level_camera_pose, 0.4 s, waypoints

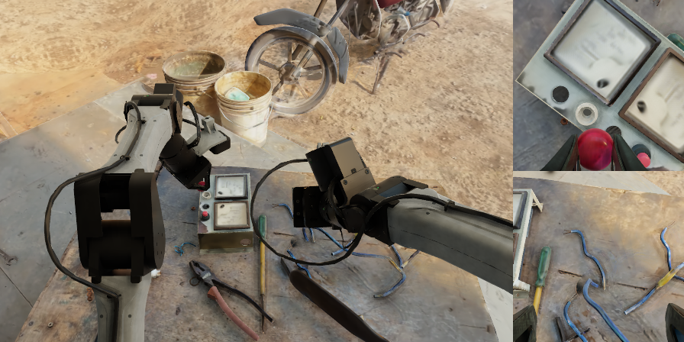R 123 555 511, -6 70 71, 100 1 8, 86. L -118 621 636, 30 92 26, 66 -1 -75, 23. Camera 737, 0 68 73, 100 0 0
R531639378494570571600501508086 L470655409530592526566499425023

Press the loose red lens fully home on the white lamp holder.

R531639377493569572600502508085 L471659413533591524558500419000
